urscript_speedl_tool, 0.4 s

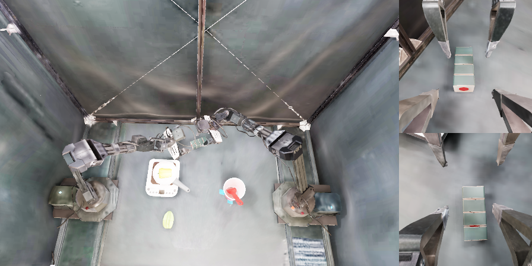R 30 1160 516, -61 75 -26, -37 2 93, 55. L -38 1158 492, 72 62 29, 38 -1 -93, 69. Camera 1234, 2 90 43, 100 -2 0

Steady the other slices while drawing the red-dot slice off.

speedl(in_tool([-0.029, 0.018, 0.014, 0.00, -0.46, -0.01]), a=5) # right
rq_move(47) # right
speedl(in_tool([-0.016, -0.009, 0.095, 0.01, 0.22, 0.00]), a=5) # left
rq_move(39) # left
